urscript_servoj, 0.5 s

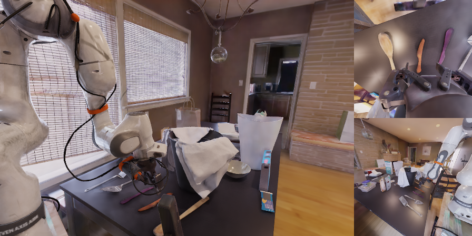R joints -38 6 24 -161 -16 178 5, 411 -67 80, 19 -1 -98, 5 100 0, 88. Camera 14 -598 537, 70 69 -21, 70 -71 2
servoj([-0.6716, 0.0996, 0.4267, -2.8113, -0.2781, 3.0992, 0.0814])
rq_move(2)

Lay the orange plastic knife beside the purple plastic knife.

servoj([-0.6685, 0.1096, 0.4231, -2.8051, -0.2789, 3.1015, 0.0826])
rq_move(1)
